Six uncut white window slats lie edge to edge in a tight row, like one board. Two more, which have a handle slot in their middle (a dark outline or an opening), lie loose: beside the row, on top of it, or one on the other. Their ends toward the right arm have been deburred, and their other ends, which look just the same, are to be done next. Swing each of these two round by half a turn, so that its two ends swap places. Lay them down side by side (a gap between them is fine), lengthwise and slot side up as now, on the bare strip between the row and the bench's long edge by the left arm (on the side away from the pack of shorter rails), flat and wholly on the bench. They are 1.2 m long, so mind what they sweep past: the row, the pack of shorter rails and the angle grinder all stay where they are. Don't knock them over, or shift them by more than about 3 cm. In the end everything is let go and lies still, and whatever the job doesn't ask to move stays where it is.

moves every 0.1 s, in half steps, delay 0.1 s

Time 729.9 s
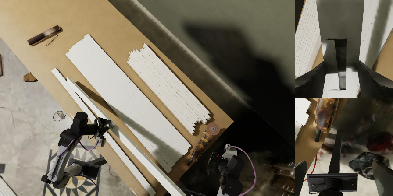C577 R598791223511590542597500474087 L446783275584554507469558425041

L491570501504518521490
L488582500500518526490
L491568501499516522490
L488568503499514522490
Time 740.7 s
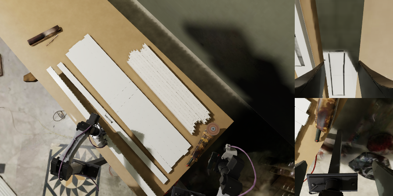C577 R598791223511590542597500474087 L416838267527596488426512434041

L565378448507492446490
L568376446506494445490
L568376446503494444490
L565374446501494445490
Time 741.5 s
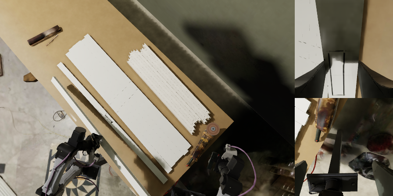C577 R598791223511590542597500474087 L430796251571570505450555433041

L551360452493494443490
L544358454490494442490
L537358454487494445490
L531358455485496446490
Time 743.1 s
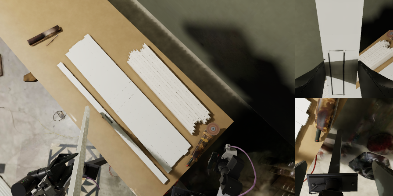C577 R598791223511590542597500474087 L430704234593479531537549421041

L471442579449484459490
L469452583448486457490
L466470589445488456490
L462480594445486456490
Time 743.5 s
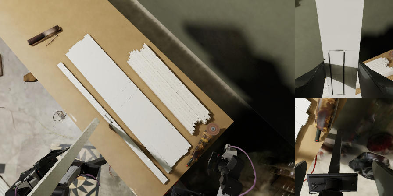C577 R598791223511590542597500474087 L425694240585469543551527418041

L457496602443484457490
L455502605447484460490
L461502592461484468490
L462506587470484474490
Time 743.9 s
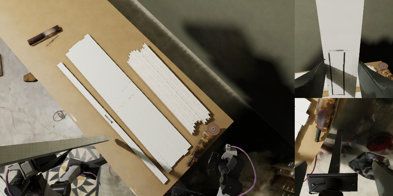C577 R598791223511590542597500474087 L421694249578469554557498418041

L463508581475482478490
L463512581476482480490
L464514579478482483490
L467510572483484484490
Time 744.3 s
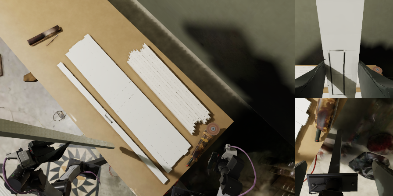C577 R598791223511590542597500474087 L418695254574471560559486420041

L470510570484484486490
L469512568485484488490
L468514569485484488490
L468512569487484487490
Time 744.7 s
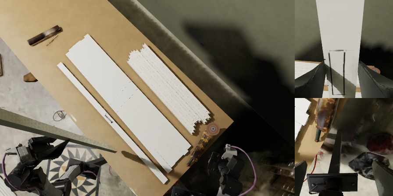C577 R598791223511590542597500474087 L417696257573472563560481422041

L468516569485484488490
L471514567486486490490
L474510561489486490490
L475510558492488491490
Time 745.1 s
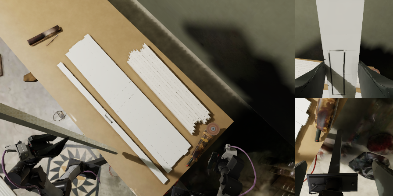C577 R598791223511590542597500474087 L416697259571473565560477424041

L475506555495488491490
L476506552495488491490
L478506549493488493490
L481506545493488493490
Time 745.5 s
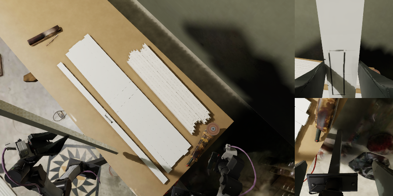C577 R598791223511590542597500474087 L415698261570472566561475425041

L486504534495492496490
L491504520498494497490
L498502504
L501500494
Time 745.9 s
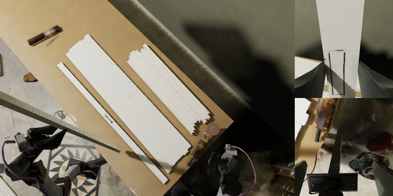C577 R598791223511590542597500474087 L413699267566473570564470429041

L503494486
L505494485
L504496488
L504496491
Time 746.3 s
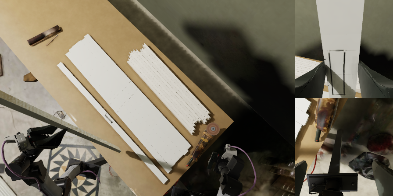C577 R598791223511590542597500474087 L413699266566472570564471429041

L504498495
L502502499
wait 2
L494512513493500500490
L487524525486496497490
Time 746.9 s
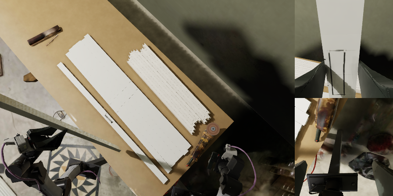C577 R598791223511590542597500474087 L413698265566472570564472429041

L478544544474492492490
L471562560465488489490
L473550552473488491490
L470550551475484490490
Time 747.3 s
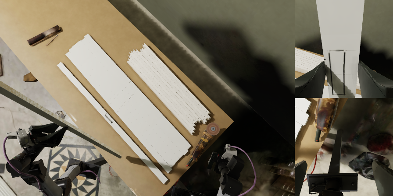C577 R598791223511590542597500474087 L410706271563480575565460435041

L468558550473482491490
L468564550471480492490
L469570545470480493490
L470572539472478496490
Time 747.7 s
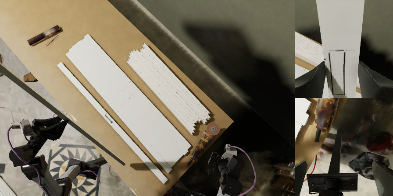C577 R598791223511590542597500474087 L406716279556490583567447448041

L474570535475478497490
L478572530476478499490
L481574523477478500490
L487574517477480500490
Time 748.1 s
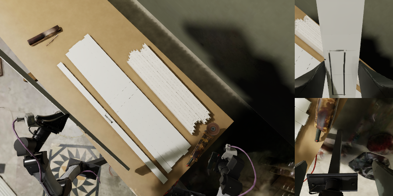C577 R598791223511590542597500474087 L402730285545504589571438467041

L490576514475480501490
L492578510475480501490
L492578510476480503490
L494580506476482503490
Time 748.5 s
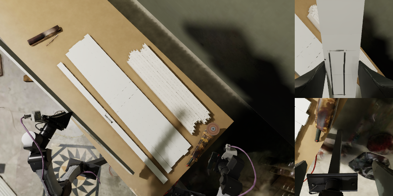C577 R598791223511590542597500474087 L400744288535519592574434486041

L495580503473482502490
L497582499473482502490
L501582497473482502490
L501582494474482500490
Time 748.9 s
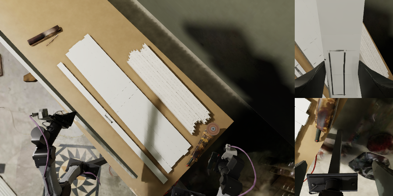C577 R598791223511590542597500474087 L399759290525535590576436504041

L503582493474482500490
L503554493483486499490
L504554491481486500490
L505560490478486499490
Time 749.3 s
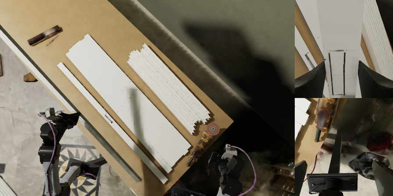C577 R598791223511590542597500474087 L399772290517547587576438518041

L509578488474486500490
L508560490480490498490
L507560489480490498490
L510564489478488499490
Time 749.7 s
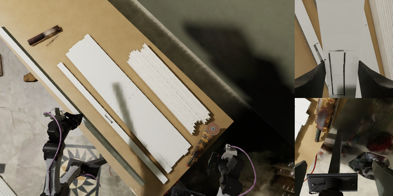C577 R598791223511590542597500474087 L399783288512558581576442530041

L512582488473488502490
L510566489477490500490
L509570492475490501490
L511578491473490502490
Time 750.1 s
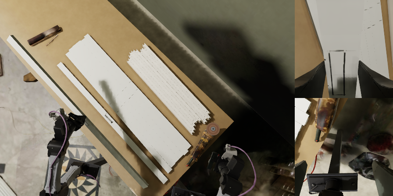C577 R598791223511590542597500474087 L400794287506567574575448541041

L514594489467490504490
L513578490473492502490
L511576491474492504490
L512578488473490505490
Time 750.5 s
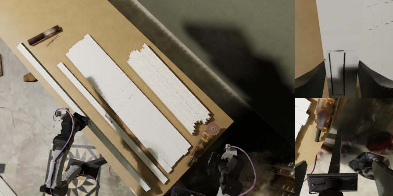C577 R598791223511590542597500474087 L401806285502577564575456550041

L512590485469490507490
L510578486473492505490
L511578484473494505490
L511580484473494505490
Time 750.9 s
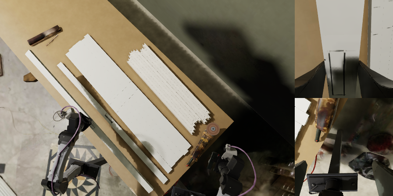C577 R598791223511590542597500474087 L403818284497585553574466558041

L513594480468494508490
L513578483471496506490
L513576483474496507490
L512578481474496507490
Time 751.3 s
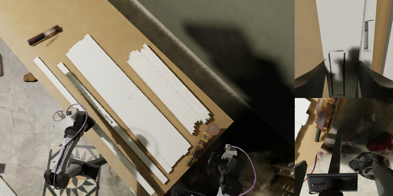C577 R598791223511590542597500474087 L404830282493591540574478563041

L514594477469496510490
L512580478472496508490
L512578478473496510490
L512578478475498509490
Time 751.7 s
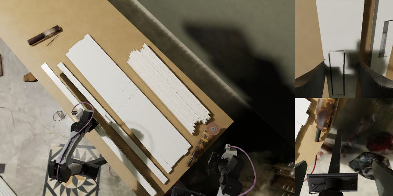C577 R598791223511590542597500474087 L406842280488596527574490567041

L512580478473498510490
L507582477479498508490
L505578481487498506490
L501566483492500502490
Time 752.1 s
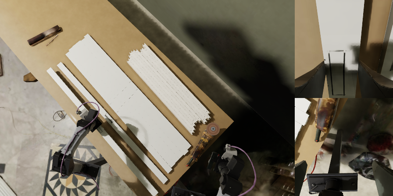C577 R598791223511590542597500474087 L407854280486597520573497568041

L499556479490500504490
L499540479490500504490
L500532481490500504490
L499522484492500502490
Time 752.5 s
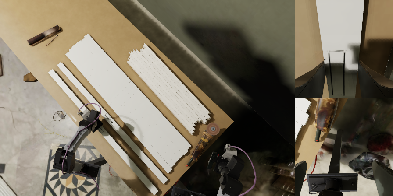C577 R598791223511590542597500474087 L407860279485597519573498568041

L499518484492500502490
L500516481492500502538
L498514482492500502538
L498514482492500502532
